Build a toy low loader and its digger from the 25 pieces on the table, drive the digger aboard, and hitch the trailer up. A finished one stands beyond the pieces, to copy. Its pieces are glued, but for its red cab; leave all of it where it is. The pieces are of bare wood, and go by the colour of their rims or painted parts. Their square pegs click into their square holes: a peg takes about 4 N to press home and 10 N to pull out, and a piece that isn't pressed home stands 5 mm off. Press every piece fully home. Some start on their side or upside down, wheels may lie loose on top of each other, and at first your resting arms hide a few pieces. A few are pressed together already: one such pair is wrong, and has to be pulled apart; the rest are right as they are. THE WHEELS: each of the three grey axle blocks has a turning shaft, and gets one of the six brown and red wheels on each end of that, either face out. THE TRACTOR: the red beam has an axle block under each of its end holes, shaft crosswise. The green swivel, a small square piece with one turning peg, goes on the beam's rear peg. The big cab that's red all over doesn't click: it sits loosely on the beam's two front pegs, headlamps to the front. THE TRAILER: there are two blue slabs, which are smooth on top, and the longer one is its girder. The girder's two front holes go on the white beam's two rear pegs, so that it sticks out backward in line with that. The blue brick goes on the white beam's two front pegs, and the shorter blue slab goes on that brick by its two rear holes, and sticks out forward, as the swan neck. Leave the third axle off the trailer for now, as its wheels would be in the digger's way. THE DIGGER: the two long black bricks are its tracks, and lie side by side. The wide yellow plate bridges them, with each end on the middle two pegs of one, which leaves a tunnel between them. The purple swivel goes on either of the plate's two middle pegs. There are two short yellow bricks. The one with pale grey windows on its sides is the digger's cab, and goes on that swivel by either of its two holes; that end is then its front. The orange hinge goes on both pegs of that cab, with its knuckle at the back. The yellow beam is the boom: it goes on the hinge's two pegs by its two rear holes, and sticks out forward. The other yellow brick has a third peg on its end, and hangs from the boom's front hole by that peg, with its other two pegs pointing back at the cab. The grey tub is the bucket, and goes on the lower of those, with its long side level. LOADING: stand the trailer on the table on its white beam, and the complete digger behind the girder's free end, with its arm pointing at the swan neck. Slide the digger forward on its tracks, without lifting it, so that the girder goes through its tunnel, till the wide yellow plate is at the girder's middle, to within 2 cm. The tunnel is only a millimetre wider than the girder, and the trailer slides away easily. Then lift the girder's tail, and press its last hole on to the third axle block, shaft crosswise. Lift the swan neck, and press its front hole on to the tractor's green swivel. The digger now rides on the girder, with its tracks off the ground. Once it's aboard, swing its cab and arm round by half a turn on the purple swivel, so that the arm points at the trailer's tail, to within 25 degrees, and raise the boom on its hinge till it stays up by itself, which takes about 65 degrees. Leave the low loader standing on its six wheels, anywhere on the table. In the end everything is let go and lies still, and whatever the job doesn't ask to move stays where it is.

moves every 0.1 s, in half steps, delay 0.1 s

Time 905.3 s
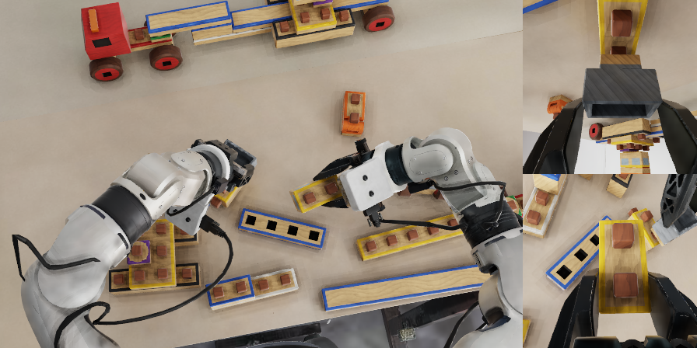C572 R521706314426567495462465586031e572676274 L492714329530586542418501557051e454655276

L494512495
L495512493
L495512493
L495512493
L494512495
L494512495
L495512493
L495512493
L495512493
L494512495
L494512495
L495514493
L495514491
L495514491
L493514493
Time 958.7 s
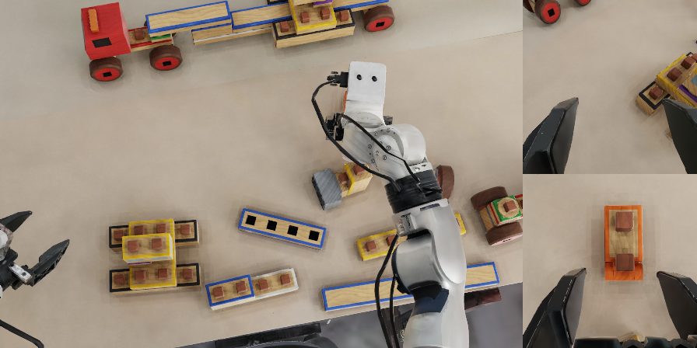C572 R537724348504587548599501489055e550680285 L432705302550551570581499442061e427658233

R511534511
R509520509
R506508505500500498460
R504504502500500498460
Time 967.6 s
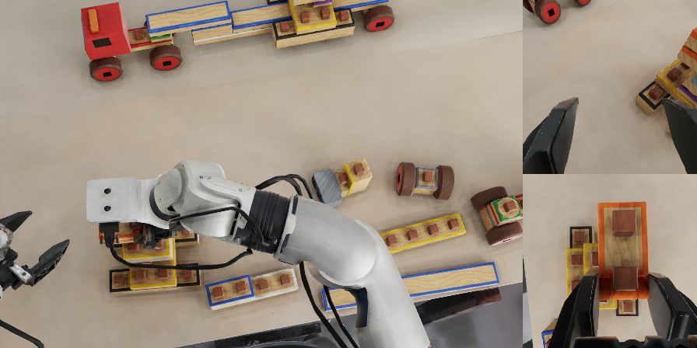C572 R461701301454589496492501600031e522659283 L432705302550551570581499442061e427658233

R495494506
R496494504
R495494506
R495494506
R495494506
R495494506
R495494506
R496494504
R496496500
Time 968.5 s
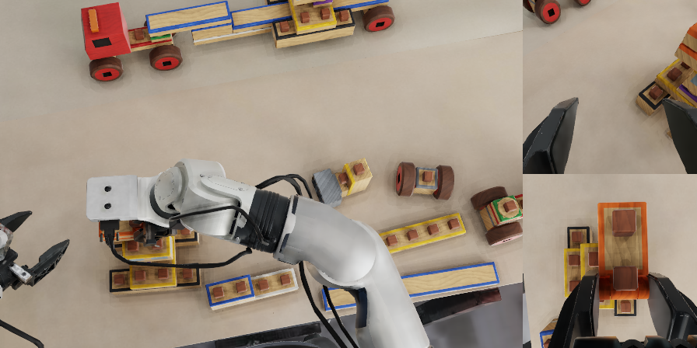C572 R461701302454589496493501600031e522659283 L432705302550551570581499442061e427658233

R498498500
R498498500
hold
hold
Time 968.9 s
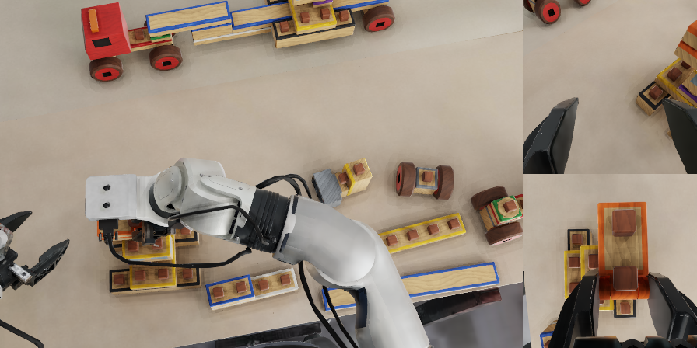C572 R461700302453588496493501600031e522658283 L432705302550551570581499442061e427658233

hold
hold
R509500491
R518500484502500502490
R521504478
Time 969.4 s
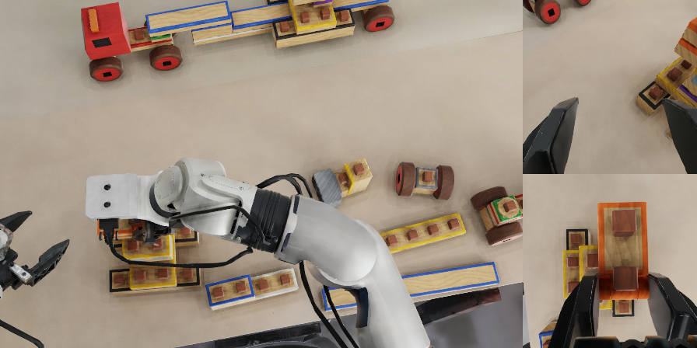C572 R462700301453588498493499600031e523659283 L432705302550551570581499442061e427658233

R514504481
R510502483
R514504487
R516504486498502502490
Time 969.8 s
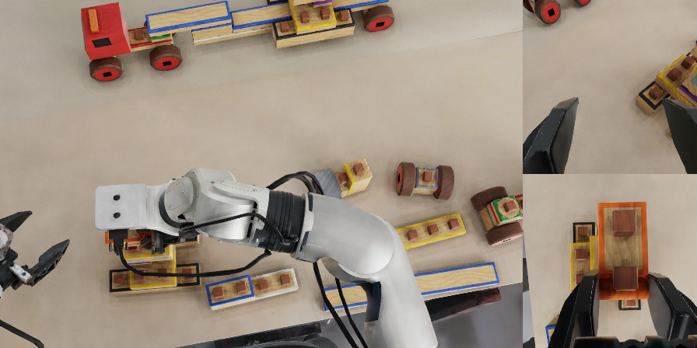C572 R464700299453588498493499600031e527659285 L432705302550551570581499442061e427658233

R516504486
R512502485
R507504491
R505506493
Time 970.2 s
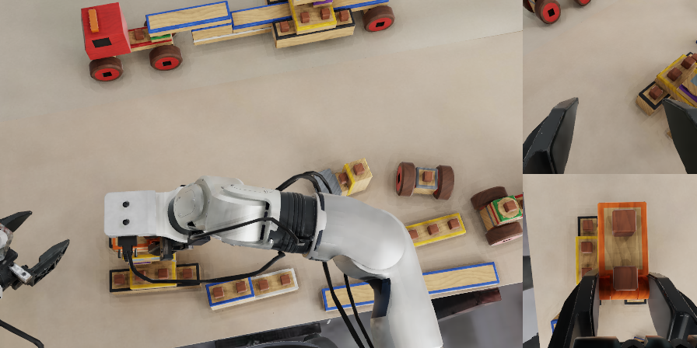C572 R466701297452588498493498600031e529660286 L432705302550551570581499442061e427658233

R504504496
R504502496
R502502498
hold
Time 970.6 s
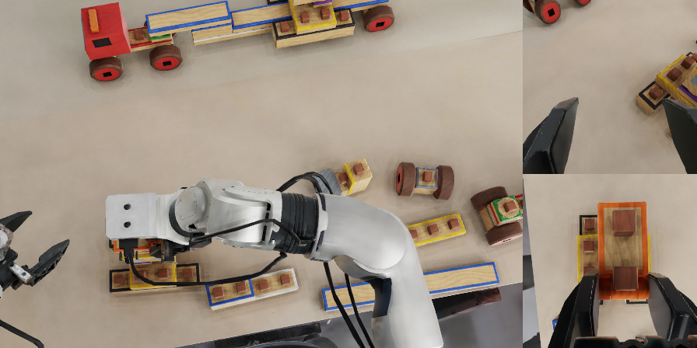C572 R466701297452588498493499600031e530661286 L432705302550551570581499442061e427658233

hold
R502502498
R502502498
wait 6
R500502498
R500504498
R500506498
R500506498
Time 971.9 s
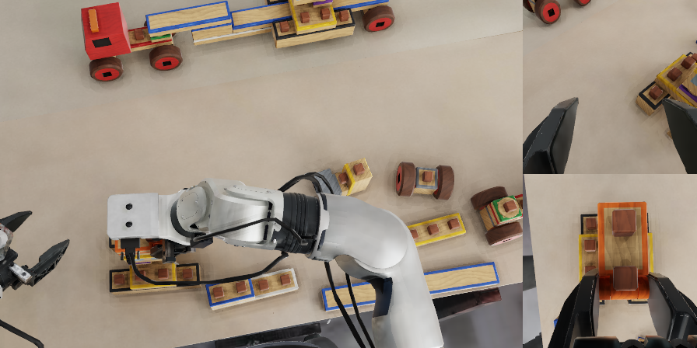C572 R466702297452588497494500600031e530661286 L432705302550551570581499442061e427658233

hold
hold
hold
hold
R500498500
R498498502
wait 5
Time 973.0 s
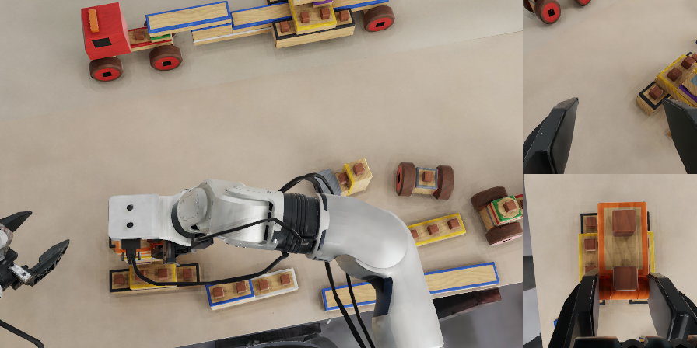C572 R466702297452588497494500600031e530662286 L432705302550551570581499442061e427658233

R498500500
R498502500
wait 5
R500502502
R502502504
R502502504
R502504502
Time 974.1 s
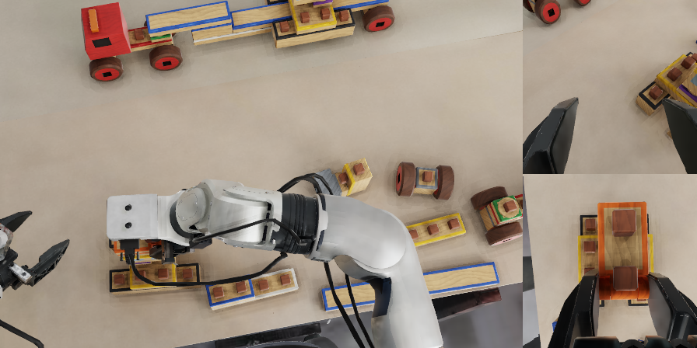C572 R466702297451587497493499600031e530662286 L432705302550551570581499442061e427658233

R504504502
R504504502
R504504502
R504504502
R504504502
R504504502
R504504500
R504504500
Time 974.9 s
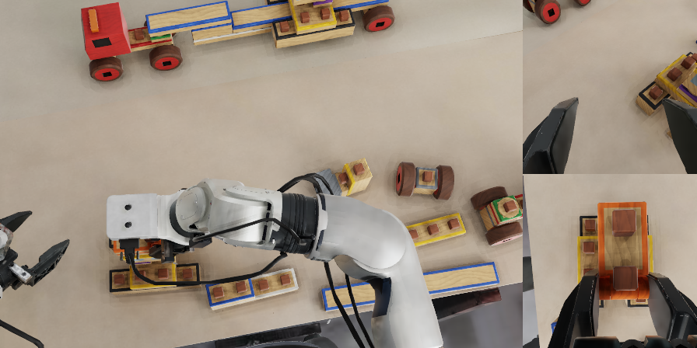C572 R466702297451587497493499600031e530662286 L432705302550551570581499442061e427658233

R504502500
R504502500
R504504500
R504504500
R504504500
R504504500
R506504499
R506502499
R508502499
R508504499
R506504499
R504504498
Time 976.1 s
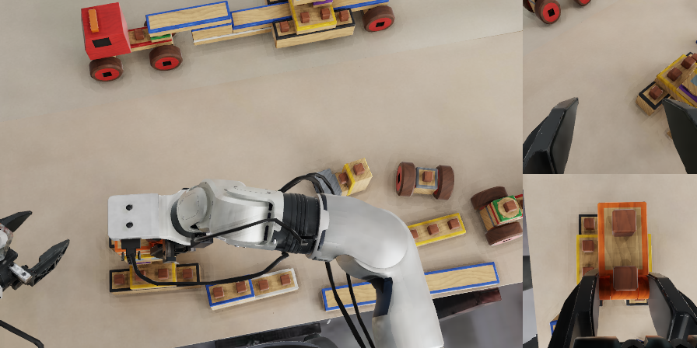C572 R466702297451587498493498600031e530662286 L432705302550551570581499442061e427658233

R504504500
R504504500
R504504498
R504504498
R504504498
R504504498
R504504498
R504504498
R504502498
R504502498
R504502498
R504504498
R502504496
R502504496
R502504496
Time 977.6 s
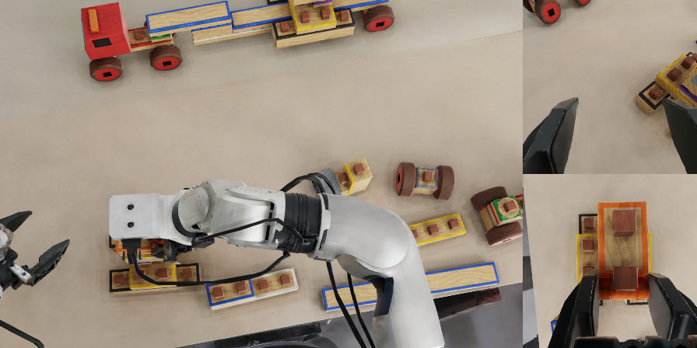C572 R466702297451587498493499600031e531662286 L432705302550551570581499442061e427658233

R502504496
R502504496
R502504496
R502502496
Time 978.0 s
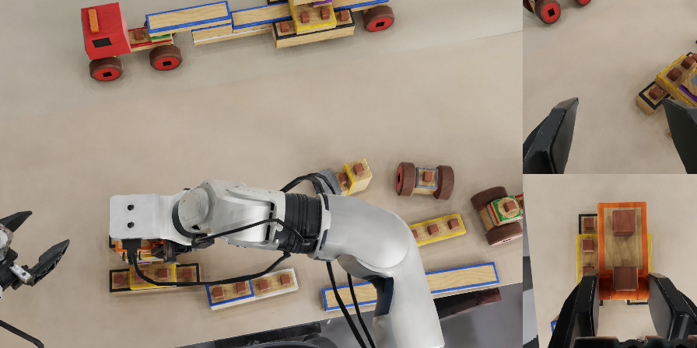C572 R466702297451587498493499600031e531662286 L432705302550551570581499442061e427658233

R502502498
R500502498
R500502498
R500504496
R500504496
R500504496
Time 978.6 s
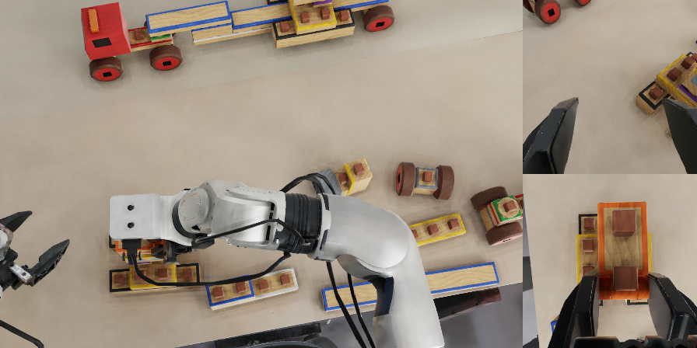C572 R466702297451587498494498600031e531662286 L432705302550551570581499442061e427658233

R500504496
R500504496
R500504496
R500504496
R500504496
R500504496
R500504498
R500504498
R500504498
R502504498
R502504498
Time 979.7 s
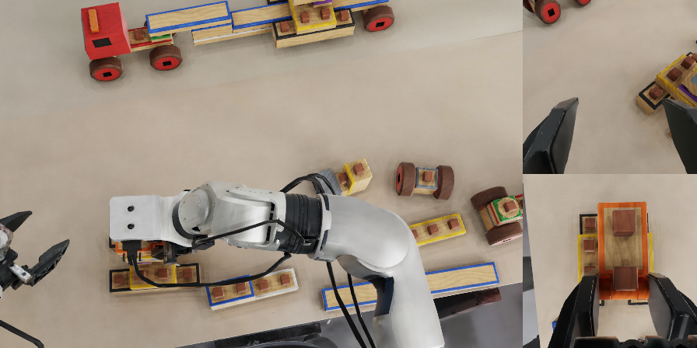C572 R466702297451587498494499600031e531662286 L432705302550551570581499442061e427658233

hold
hold
R496496500
R494494501
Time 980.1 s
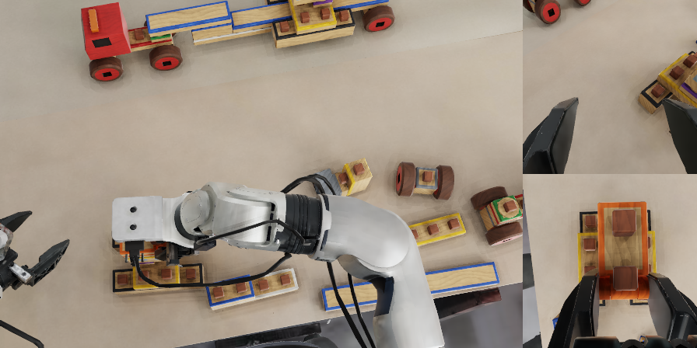C572 R467704296453588497494500600031e531663286 L432705302550551570581499442061e427658233

R494494501
R494496501
R492498499
R492498499
R490500499
R492500499
R492498499
R494498499
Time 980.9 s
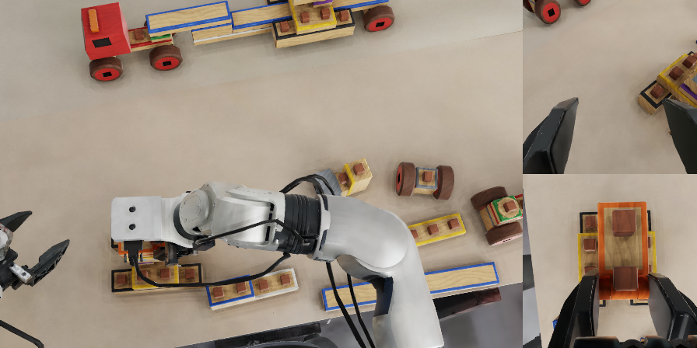C572 R467704296452588497494500600031e530663286 L432705302550551570581499442061e427658233

R494498499
R494498499
R494498499
R494498499
R494498499
R494498499
R494498499
R496498500
hold
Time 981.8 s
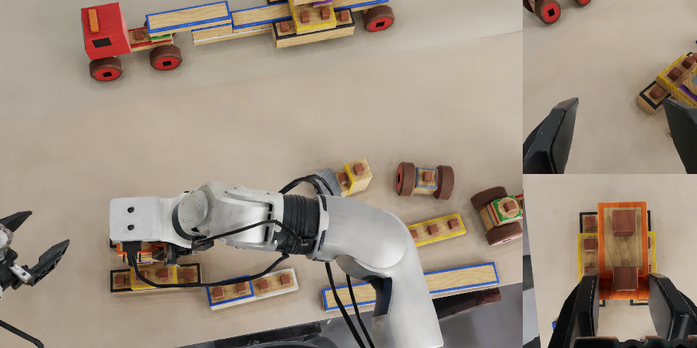C572 R466704296452588497494500600031e530663286 L432705302550551570581499442061e427658233

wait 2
R500502500
R502506500
R504510500500500498490
R506512501
R508516499498500496490
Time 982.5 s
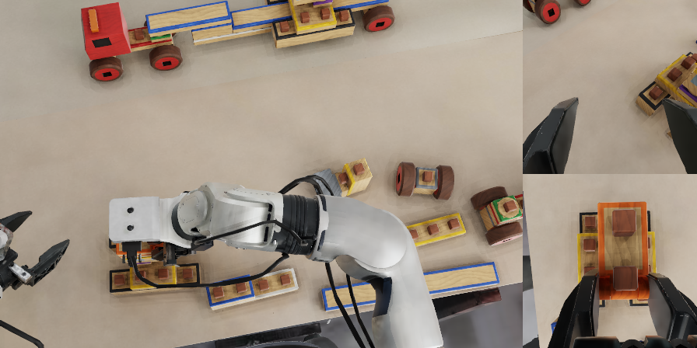C572 R466704296452588497493499600031e530663286 L432705302550551570581499442061e427658233

R510518499497500494490
R512520499497502494490
R512522499497502494490
R514522498497502492490
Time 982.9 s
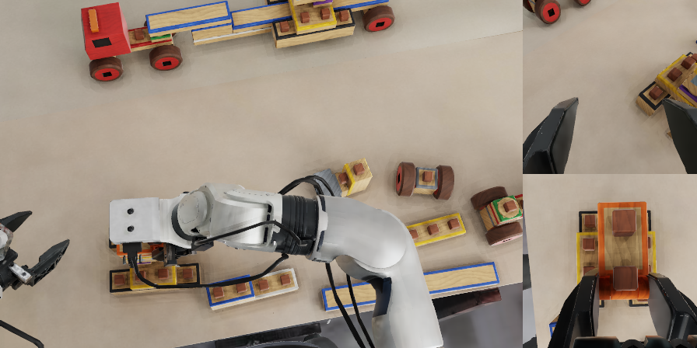C572 R466705296452588497492499600031e530663286 L432705302550551570581499442061e427658233

R516524500497504492490
R514522500497504492490
R512520497497502494490
R512520497497502494490
R512520497497502494490
R514520498497502492490
R514520498497502492490
R514520498497502492490
R512520497497502494490
R512518499497502494490
R512518497497502494490
R514520500497504492490
R514520500497504492490
R512520497497502494490
R506508499498502496490
R500498500500500500490
R502500500500500500517
R502502498498500500517
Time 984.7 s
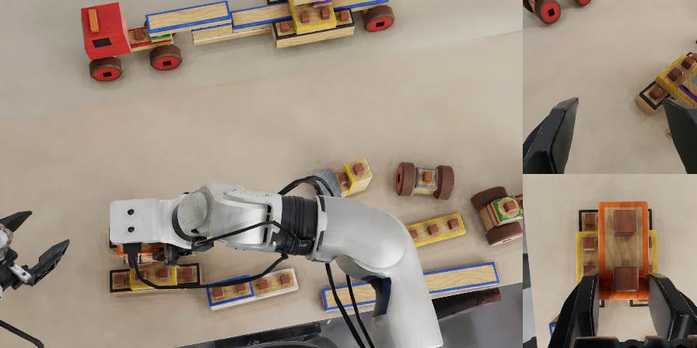C572 R466705296453588497492499600033e530663286 L432705302550551570581499442061e427658233

R502500500500502500514
hold
R502498502
hold
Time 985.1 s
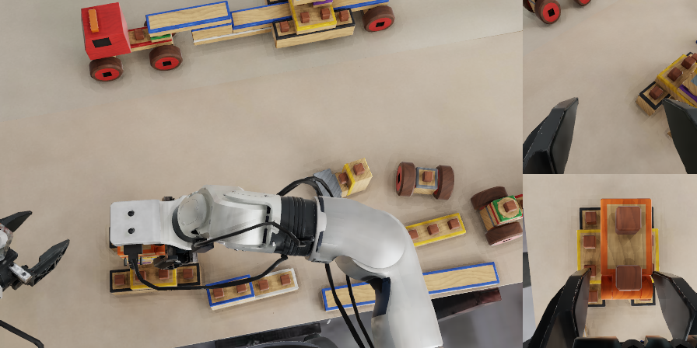C572 R467706296453588497492499600047e530663286 L432705302550551570581499442061e427658233

R502498502
R506488503
R508480503
R512464503
R513452506
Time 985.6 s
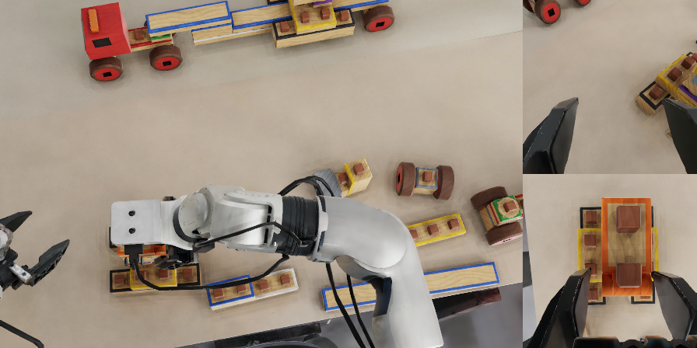C572 R467704296453588498493499600047e531662286 L432705302550551570581499442061e427658233

R516444504
R518446502
R512464501
R508480503
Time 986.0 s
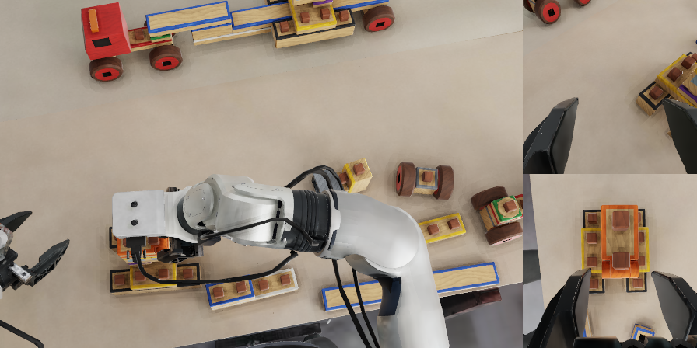C572 R470696296453588498493499600047e532658286 L432705302550551570581499442061e427658233

R504490502
R504490504
R503492506
R501492506
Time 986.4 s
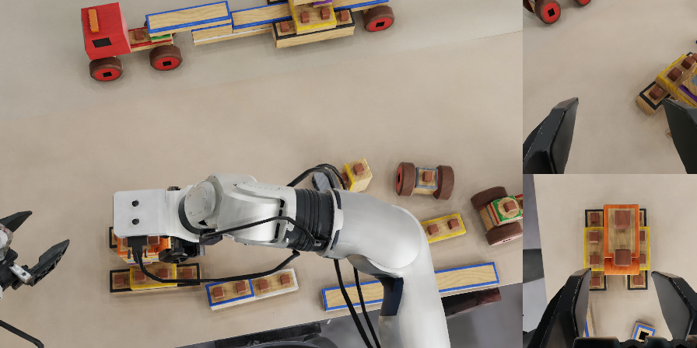C572 R470696296453588497492499600047e533657286 L432705302550551570581499442061e427658233

R501492506
R502492504
R502492504
R502492504
R502492504
R502492504
R502492504
R500490520497490512460
R496488534493478523460
R494488550494472534467
R494490552494472534486
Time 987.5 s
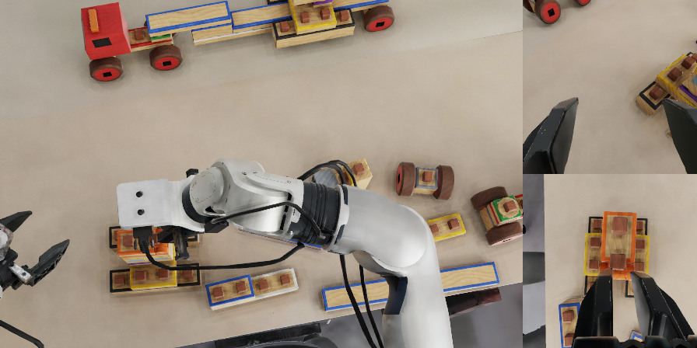C572 R469695299445582487481503598000e534659286 L432705302550551570581499442061e427658233

R495500546497474530500
R497510540497480526500
R500524522498488516500
R503528512501496508500
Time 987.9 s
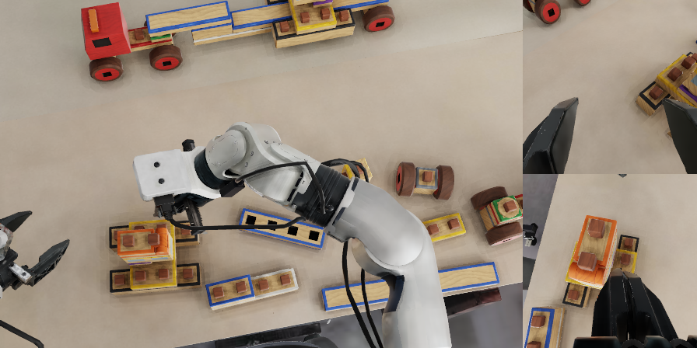C572 R468697305435572476468503595000e535665287 L432705302550551570581499442061e427658233

R504530502
R502530500
R501516492
R503504488
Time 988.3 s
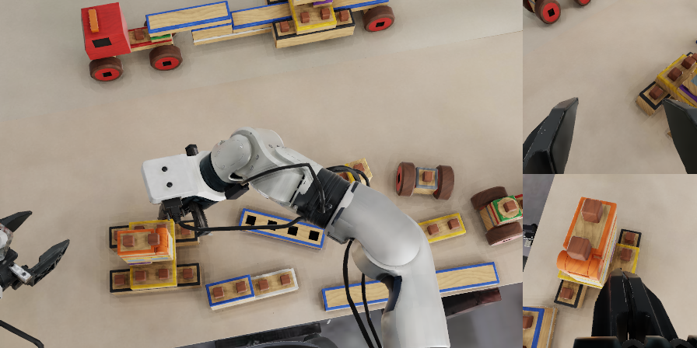C572 R468703305435572476467502594000e536668287 L432705302550551570581499442061e427658233

R506498481500504500500
R510496481498510502500
R511494475498514502500
R510492469500514502500
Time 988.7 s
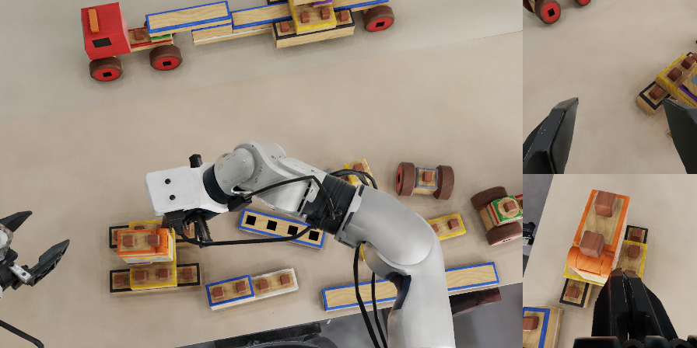C572 R470704301434572479471502596000e540669287 L432705302550551570581499442061e427658233

R505492460500514502500
R501492460498516502500
R496492461498516502500
R492492463498516502500
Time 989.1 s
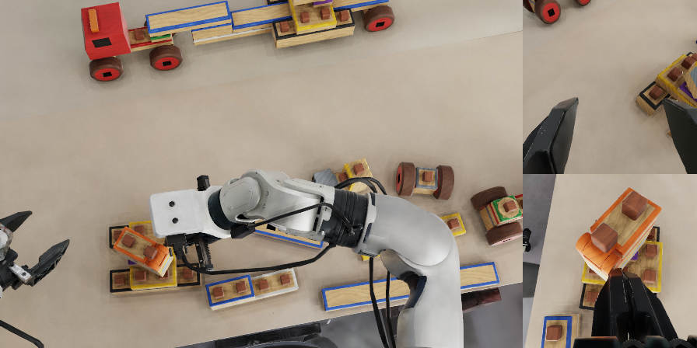C572 R470704294433573485479502598000e543670287 L432705302550551570581499442061e427658233

R486492466500516502500
R482492468500518502500
R477492471500518502500
R474492477498518502500
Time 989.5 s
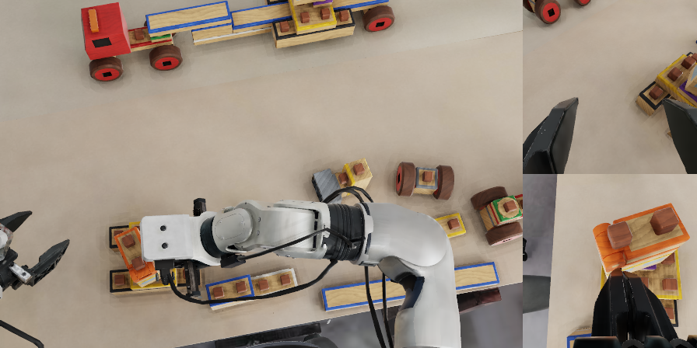C572 R467704289432573492489501599000e541672287 L432705302550551570581499442061e427658233

R470494482498518502500
R469494486498520502500
R468496496500522500500
R468496502500522500500
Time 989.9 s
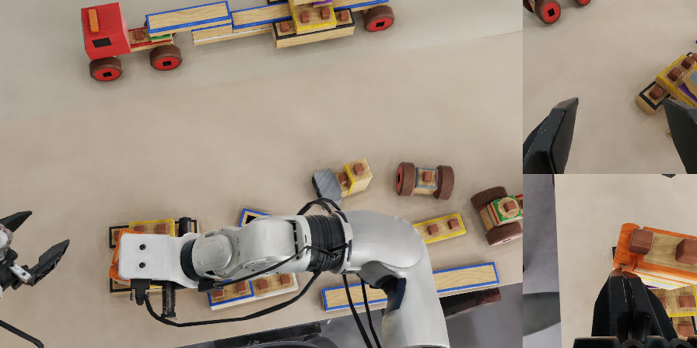C572 R460703285431572499499501600000e535674286 L432705302550551570581499442061e427658233

R469496511500520500500
R472494517500520502500
R482492516500514502500
R484492516500512502500
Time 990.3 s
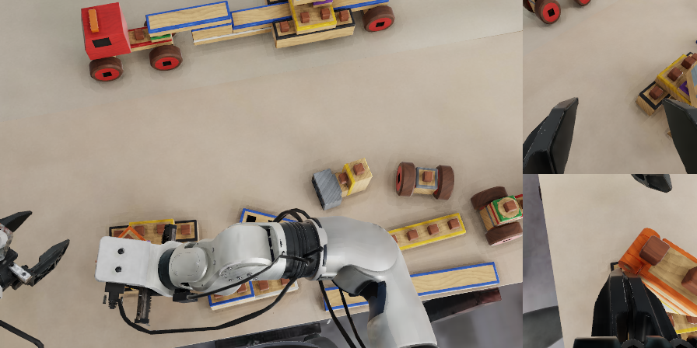C572 R455704285432573505508501600000e529675285 L432705302550551570581499442061e427658233

R484490516500512502500
R486492515500510502500
R488492515500510502500
R488492515502510502500
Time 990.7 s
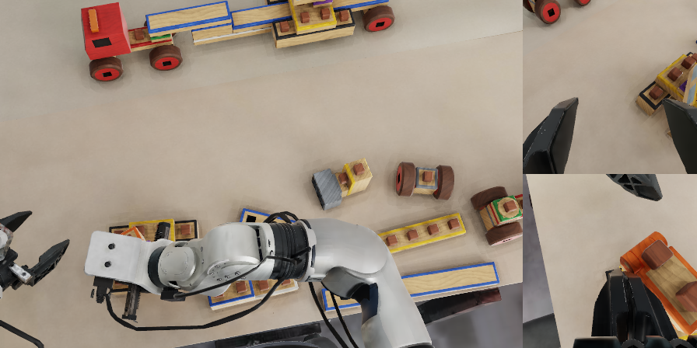C572 R453704287432573508513501599000e527675284 L432705302550551570581499442061e427658233

R490492513502508502500
R492492513500506502500
R492492513500508502500
R495492511500506502500
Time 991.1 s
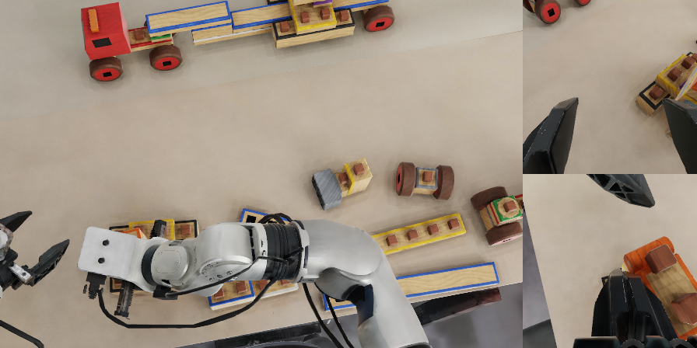C572 R451704288433573511517501599000e525675284 L432705302550551570581499442061e427658233

R497492510
R499490506
R500492504
R500492504
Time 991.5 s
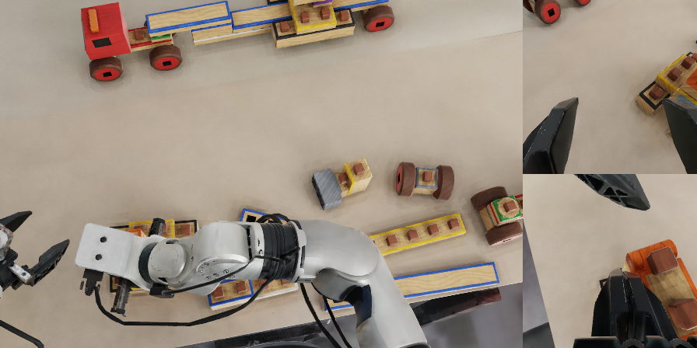C572 R451704289433573511518501598000e525675284 L432705302550551570581499442061e427658233

R500492504
R500492504
R500492504
R500492504
R500492504
R500492504
R500492504
R500492504
R502494502
R502498502
hold
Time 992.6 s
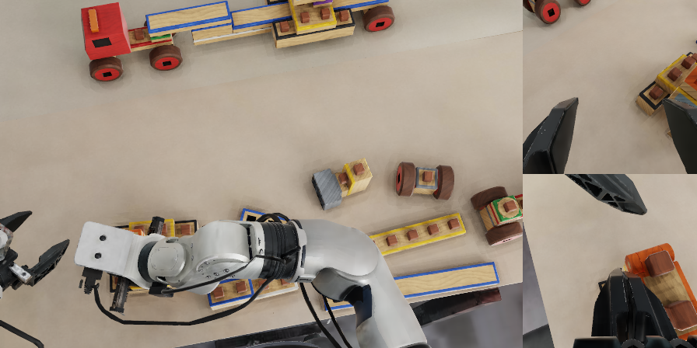C572 R451703289432573512519501598000e525675284 L432705302550551570581499442061e427658233

R503494494
R503488488
R508472485
R514458485
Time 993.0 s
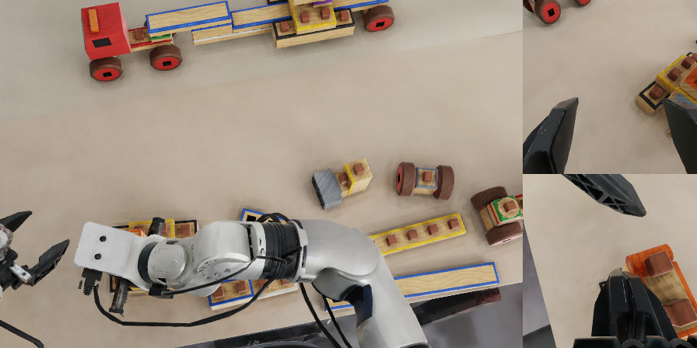C572 R451701289432572513519501598000e525673284 L432705302550551570581499442061e427658233

R517446488
R521442492
R515464494
R509486495e498502500
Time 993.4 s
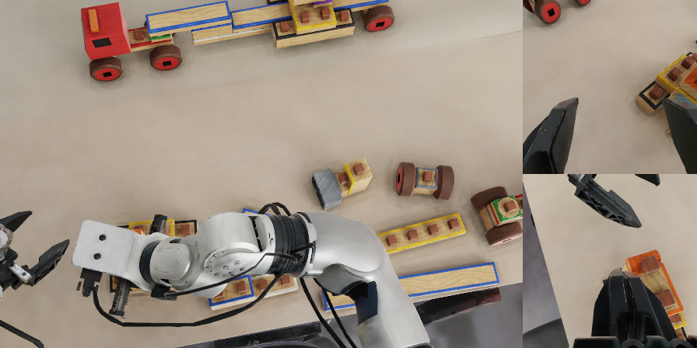C572 R453691287432572513519500598000e525670284 L432705302550551570581499442061e427658233

R504500496e496510498
hold
R504504504
R502504502
